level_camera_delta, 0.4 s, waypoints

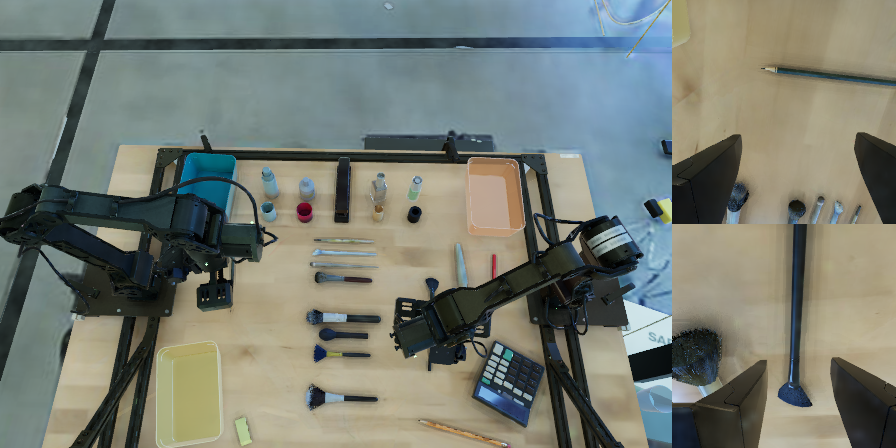R 211 985 237, 4 95 30, -99 0 12, 33. L -226 880 296, 0 100 0, -15 0 99, 60. Camera 1046, 0 91 41, 100 0 0

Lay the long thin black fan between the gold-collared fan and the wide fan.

R501545501500500500501 L500500500500500500499
